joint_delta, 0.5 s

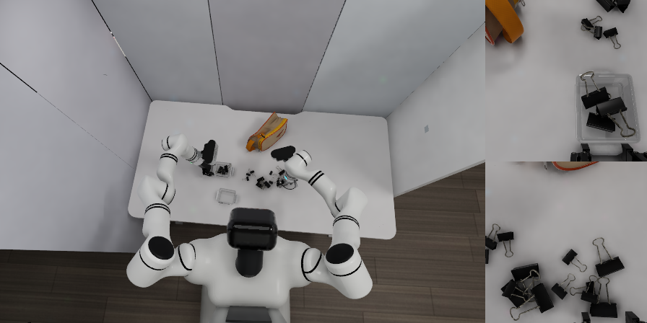R joints 45 107 -120 -67 -134 -82 204, 331 -163 33, 0 0 -100, 31 -95 0, 45. L joints -52 -105 90 23 123 71 -78, 393 174 17, 0 -33 -94, -100 8 -2, 39. Camera 15 12 1276, 32 2 -95, 4 -100 0

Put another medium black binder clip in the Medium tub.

R500519491543491536483497 L500500500500500500500461
